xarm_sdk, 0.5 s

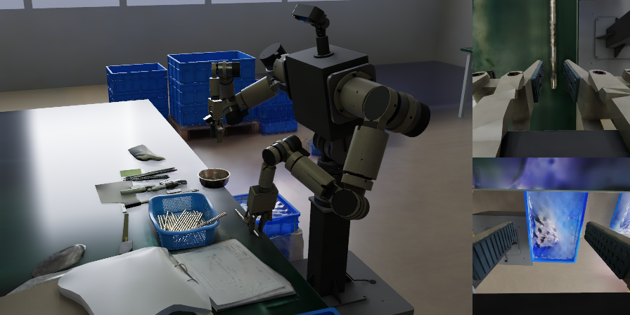R 282 -438 115, -1 4 -100, 2 -100 -4, 76. L 365 225 22, 0 -35 -94, -100 0 0, 24. Camera 967 1675 845, -32 -88 -34, -94 35 0
right.set_servo_cartesian([282.5, -438.0, 114.8, -177.9, 0.3, 1.0])
right.set_gripper_position(850)
left.set_servo_cartesian([365.0, 225.1, 21.8, 179.8, -20.6, -89.7])
left.set_gripper_position(274)

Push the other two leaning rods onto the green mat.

left.set_servo_cartesian([365.4, 225.7, 35.8, 179.8, -20.5, -89.6])
left.set_gripper_position(283)
